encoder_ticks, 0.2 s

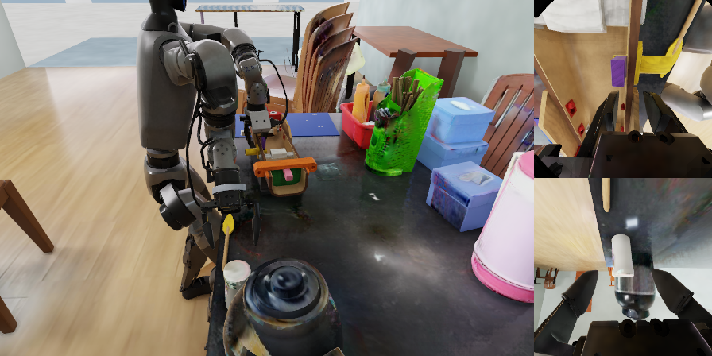R joints -24 -105 95 -31 20 64 -1, -2 -447 91, -15 -69 -71, 97 -23 2, 74. L joints -105 -3 -98 18 -76 69 -17, 189 -72 88, 1 1 -100, -98 20 0, 34. Camera -124 -886 519, 33 78 -54, 92 -39 0
1773,858,3129,1700,2277,2771,2035,74,857,2017,937,2253,1179,2832,1859,34

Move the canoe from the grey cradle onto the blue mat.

1773,858,3129,1700,2277,2771,2035,74,851,2013,930,2260,1187,2825,1839,34
